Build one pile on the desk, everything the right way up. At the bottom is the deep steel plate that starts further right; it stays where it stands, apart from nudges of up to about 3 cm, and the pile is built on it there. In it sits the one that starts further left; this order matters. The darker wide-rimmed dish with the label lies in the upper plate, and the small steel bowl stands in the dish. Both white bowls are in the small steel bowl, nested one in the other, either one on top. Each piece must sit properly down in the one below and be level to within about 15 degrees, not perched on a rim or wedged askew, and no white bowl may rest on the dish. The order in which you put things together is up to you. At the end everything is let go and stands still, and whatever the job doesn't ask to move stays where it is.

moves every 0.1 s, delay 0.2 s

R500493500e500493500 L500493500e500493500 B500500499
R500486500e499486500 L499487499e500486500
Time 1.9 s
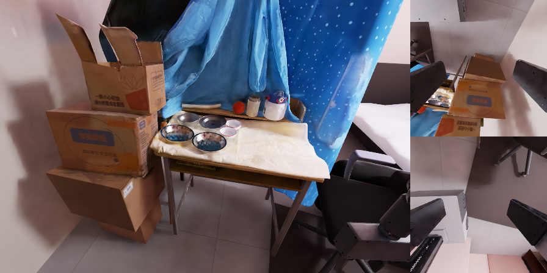C533 R605638304502600498600497495086e632608270 L379568298505596526400506498086e336545268 E500532

R500483501e498482497 L499484499e499484500
R499481500e498480498 L499482500e499482500
R499483501e497481495 L499484500e499483501
R499482500e497479495 L499483499e499482501
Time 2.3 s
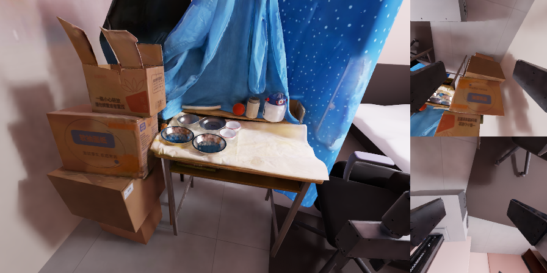C533 R606636305502600498600498494086e633608272 L380566300506596526400506498086e336545270 E500532

R500483500e496480492 L499484499e499483501
R500481500e496478492 L499483499e498481501
R499481501e497479494 L499483499e499481500
R499482500e497480496 L499482499e499482500
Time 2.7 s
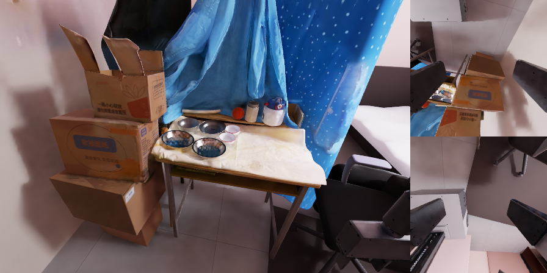C533 R607642303503600498600497494086e634614271 L380572298506596526400506499086e337551268 E500532

R500483501e496481493 L499484500e499483501
R500481500e497479493 L499483500e499482501
R499481500e498479495 L499482499e499482501
R500483501e496480493 L499484499e499483501
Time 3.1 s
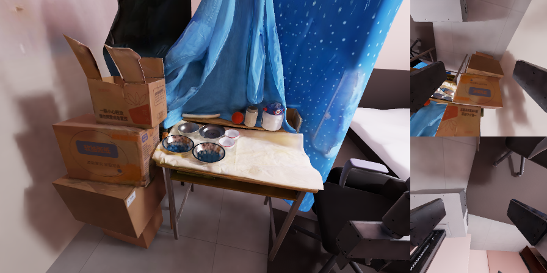C533 R606634308502600498600498494086e634606274 L380564303506596526400506499086e337543273 E500532

R500487501e496484492 L499488499e499486500
R499494500e497492494 L499495499e499493500
Re497496494 Le499499501
Re497497494 Le499499501
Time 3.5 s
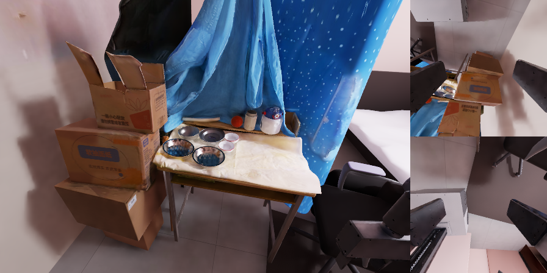C532 R609639305503600498600497495086e636611272 L383569299505596526400506498086e339548268 E500532

Re497497494 Le499499501
Re496497494 Le499499501
Re496497494
Re497497494
Re497497494
Re497497493
B504503505
B507507510
B510510515
B513513517
B514513518
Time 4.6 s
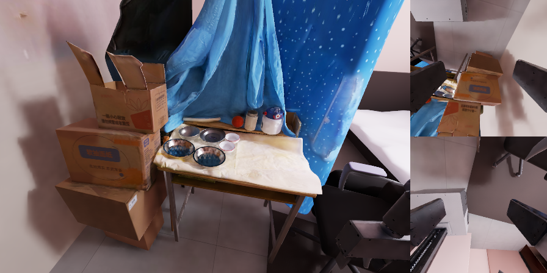C532 R608639306503600498600497495086e635611274 L381569298505596527400506498086e338548268 E500532

B514514519
B514514519
B514514518
B514514519
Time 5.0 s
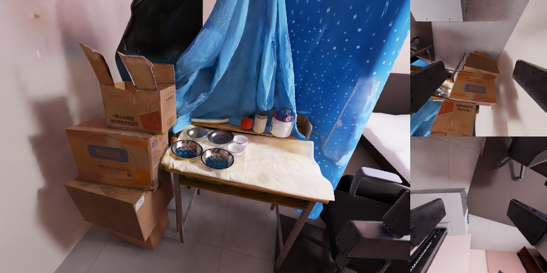C533 R605639305503600498600497495086e632611273 L379569297505596527400506498086e336548267 E500532

B514513519
B514513519
B513513519
B513514519
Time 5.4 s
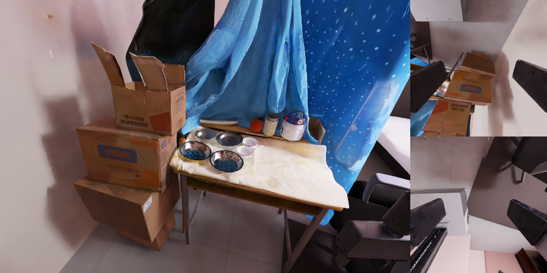C533 R604639304503600498600497494086e631611271 L377569299505596527400506498086e334548268 E500532

B513514518
B514514518
B514514518
B514514519
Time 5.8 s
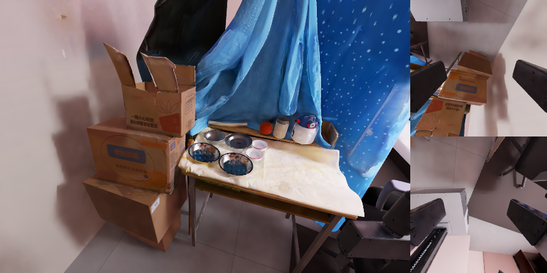C533 R607638308503600498600497497086e635609276 L381568297505596527400506496086e338546266 E500532

B514513519
B514513519
B514513519
B514514518
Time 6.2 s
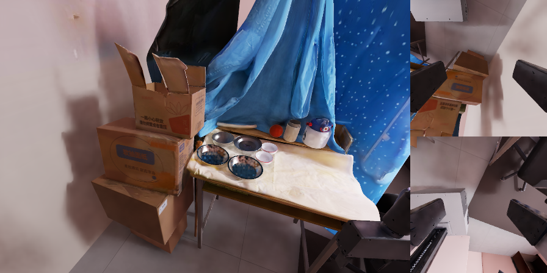C533 R607638305503600498600497495086e635610272 L381568298505596527400506498086e338547268 E500532

B514514519
B514514519
B514514519
B514513519
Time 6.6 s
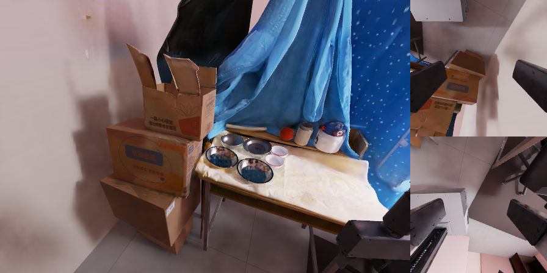C533 R605640308503600498600497496086e633611275 L378570299505596527400506497086e336548268 E500532

B514513519
B514513518
B514514518
B514514518
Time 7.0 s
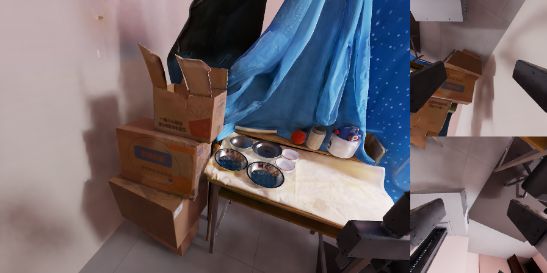C533 R606641304503600498600497496086e634612272 L380570296505596527400506497086e337549265 E500532

B514514519
B514513519
B514513519
B514513519
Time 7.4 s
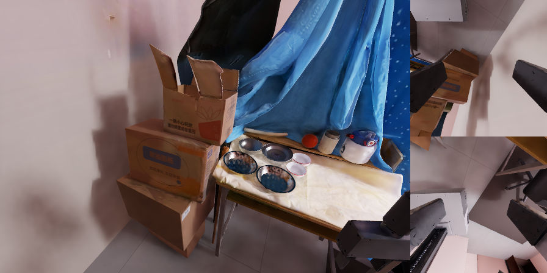C533 R605641305503600498600497495086e633612273 L379571297505596527400506497086e336549266 E500532

B514513518
B514514518
B514514519
B514514519
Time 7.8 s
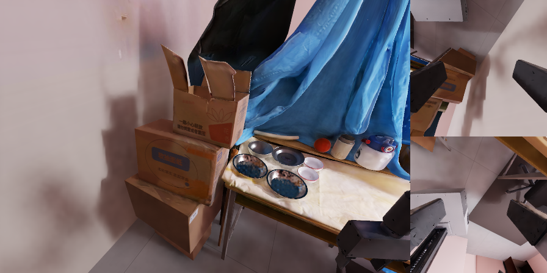C533 R609635306503600498600497494086e636607274 L382565301505596527400506498086e339544270 E500532

B514513519
B514513519
B514513518
B514513518
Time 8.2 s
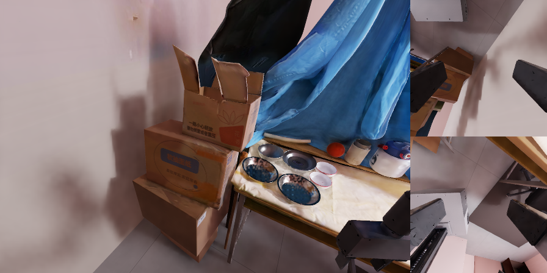C533 R605644305503600498600497496086e633615272 L379573296505596527400506497086e336552265 E500532

B514514519
B514514519
B514514519
B514513519
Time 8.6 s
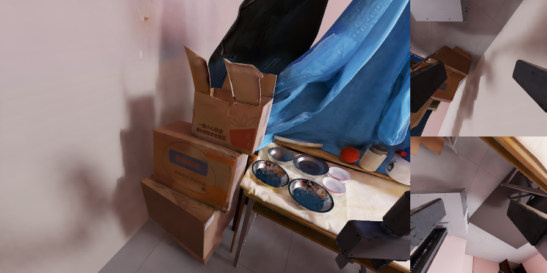C533 R605638306503600498600497495086e633610273 L379568299505596527400506498086e336547269 E500532

B514513518
B514513518
B514513518
B514513519
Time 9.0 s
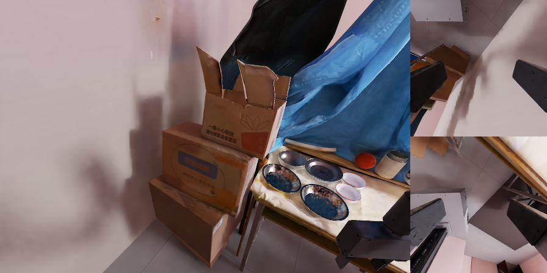C534 R604638306503600498600497497086e632610274 L378568295505596527400506496086e335547264 E500532

B514513519
B514513519
B514514519
B510510513
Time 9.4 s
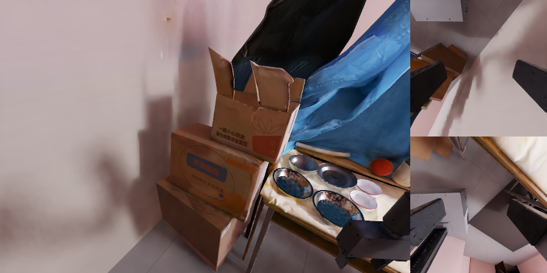C533 R604641309503600498600497495086e632612276 L378571301505596527400506497086e335549270 E500532

B507507508
hold
hold
hold
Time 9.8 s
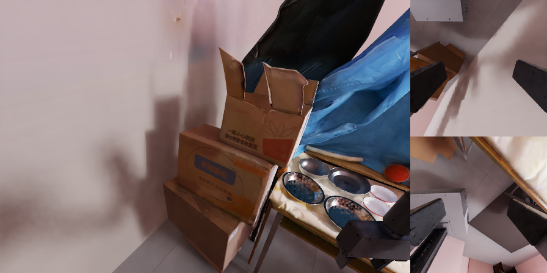C533 R606639304503600498600497494086e633611271 L379569298505596527400506498086e336548268 E500532

hold
hold
E247526
E247526
E293510
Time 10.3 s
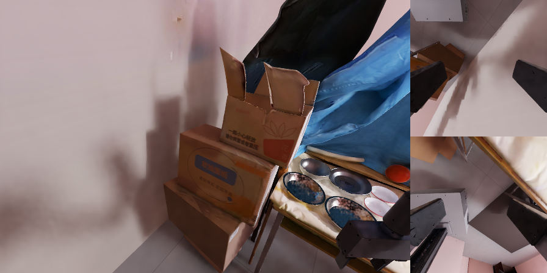C533 R606639304503600498600497494086e633611271 L379569298505596527400506498086e336548268 E488533

E363501
E435500
E485500
hold
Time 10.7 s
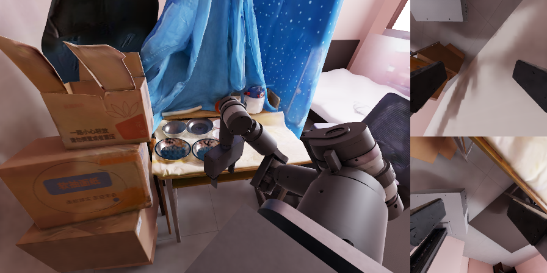C539 R521634359503600501572497569086e563606357 L371564189484596522433506426086e363543137 E451537

hold
R494499504500504502460
R488498507500509504460
R478496513500516507465e504490509
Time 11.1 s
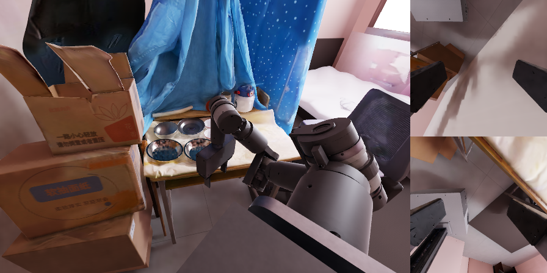C539 R513637360501600501571498571057e557607360 L375567181483596521438506422086e370545128 E450537

R469495519500522510478e504488510
R466494521501526512492
R465494521501528513500
R466494519500529513500
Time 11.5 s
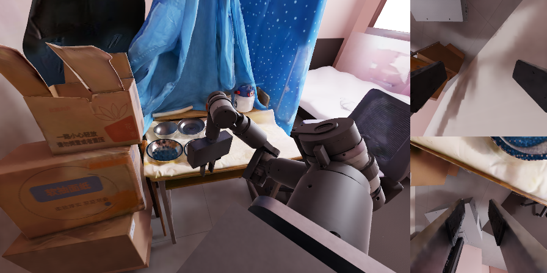C539 R499635368486599504590511541030e556606361 L375567181483596521438506422086e370545128 E450537

R468493517501529513500
R471493515501529513500
R473493514501529513500
R476494512501529513500
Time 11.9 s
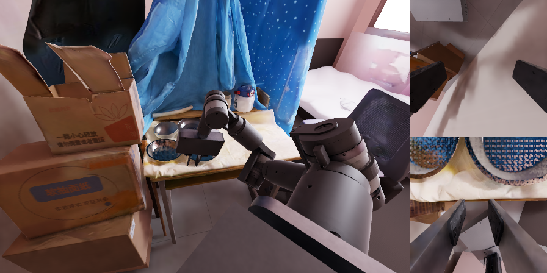C539 R485632376471594516595530497029e552609358 L375567181483596521438506422086e370545128 E449537

R478494510501529513500
R480494507500529513500
R482493505500528514500
R485493504501529513500
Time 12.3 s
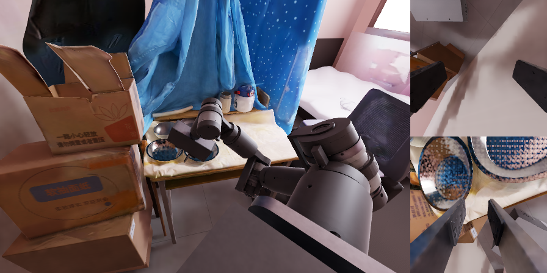C539 R477629380464588530580546461029e548612353 L375567181483596521438506422086e370545128 E449537

R487494501501529513500
R489494499501527512500
R491494498501526512500e480508475
R495495499501519509500e485506479
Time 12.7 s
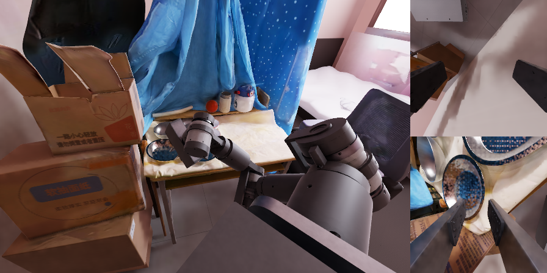C539 R470626381464580548545560434029e542616345 L375567181483596521438506422086e370545128 E449537

R497498497500512505500
R499499499500506502500
hold
hold
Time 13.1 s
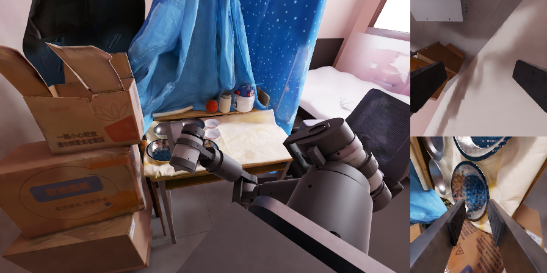C539 R468625381467576556524564427029e537618339 L375567181483596521438506422086e370545128 E449537

hold
R498507500499500500500
R496514500498499501500
R494519501497499501500
R493523502496500501500
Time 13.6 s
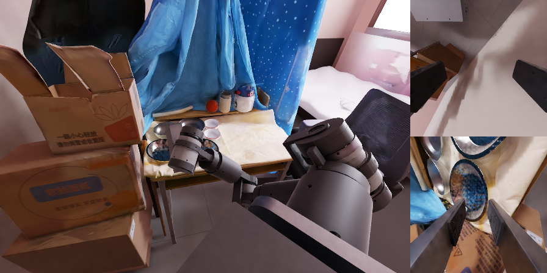C539 R467628380466577554525563426029e538619338 L375567181483596521438506422086e370545128 E449537

R494519503
R495514505
R495511506
R496510507
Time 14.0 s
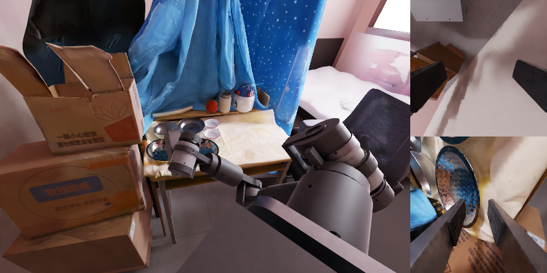C539 R464636382466578552524561424029e541621337 L375567181483596521438506422086e370545128 E449537

R498506504500500500471
R500501501500500500471
R500500501500500500493
R500500500500500500493
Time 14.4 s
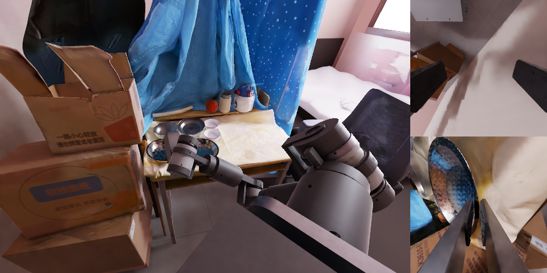C539 R464639384466578552524561424008e541622337 L375567181483596521438506422086e370545128 E449537

R500500500500500500493
hold
R504492500501502498493
R508484501502503496493
R521475504504509495493
R532469505506513493493
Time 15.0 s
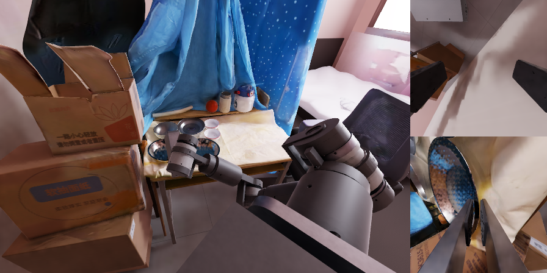C539 R466637384470579553525560424008e540620338 L375567181483596521438506422086e370545128 E449537

R543480507504517495493
R553494508501522497493
R552503507500521498493
R548506506500519500493
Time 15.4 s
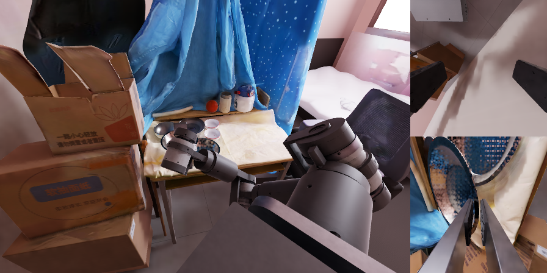C539 R484628387491578562510563423008e536618339 L375567181483596521438506422086e370545128 E449537

R535505505500514500493
R523503503500509500493
R511502501500504500493
R502500500e498502495
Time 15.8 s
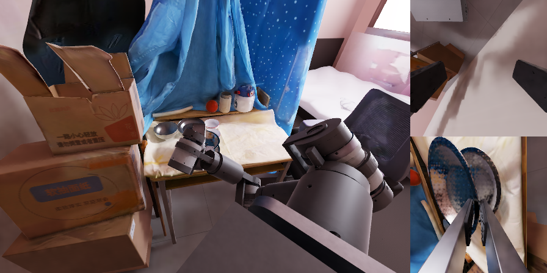C539 R500630389505578563492563423008e540620338 L375567181483596521438506422086e370545128 E449537

Re497501495
hold
hold
hold
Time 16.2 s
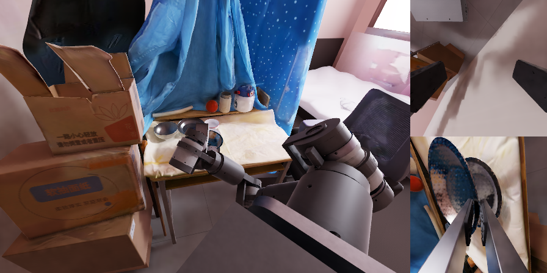C539 R500630389505577563492563423008e540621337 L375567181483596521438506422086e370545128 E449537

R496504498500500498493
R492509496501499497493
R493511497501499497493
R496513498
R498512499
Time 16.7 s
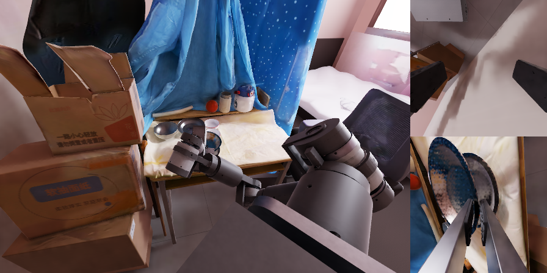C539 R498634388508577564495564423008e540622336 L375567181483596521438506422086e370545128 E449537

R500511499
R500505499490500501514
R500500500480500502509
R499498498476500502512
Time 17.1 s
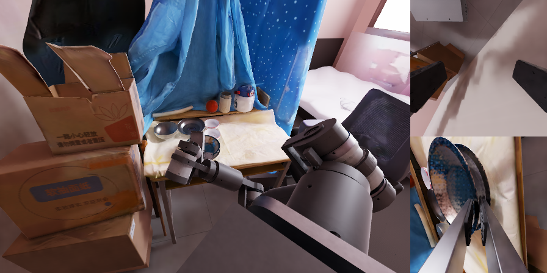C539 R498637388508583556494556417017e538621336 L375567181483596521438506422086e370545128 E449537

R499498496476500503510e474482512
R499498498486500502500e484490505
R499499500497501501500
hold
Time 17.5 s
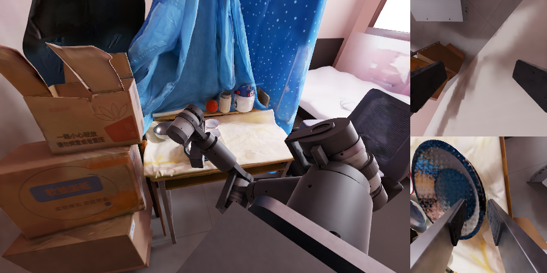C539 R498637387505594533493533406028e532616340 L375567181483596521438506422086e370545128 E449537

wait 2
R499492502500498500500
R499486504501497500500
R499486520503492501500
R500487535505486501500
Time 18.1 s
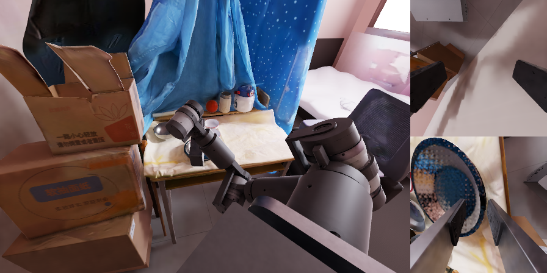C539 R497635387504594532495533406028e532615342 L375567181483596521438506422086e370545128 E449537

R501487547506483500500
R500488555507481500500
R500492557507480501500
R501496558507479501500
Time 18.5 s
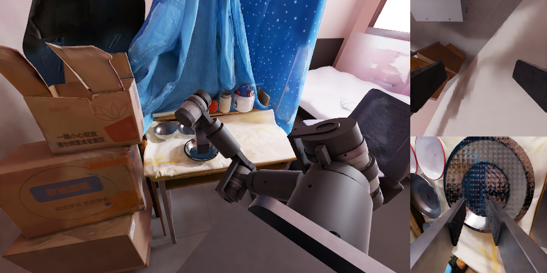C539 R497629406494591540520541411028e538611351 L375567181483596521438506422086e370545128 E449537

R501501554507481501500
R501504551507483501500
R501503536505487500500
R501501523503492500500
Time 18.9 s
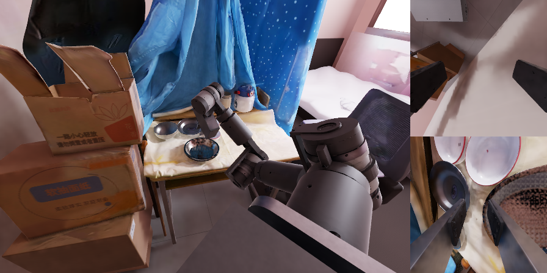C539 R497630429480587546545550426028e548608359 L375567181483596521438506422086e370545128 E449537

R501501511501497500500
R500500503
hold
hold
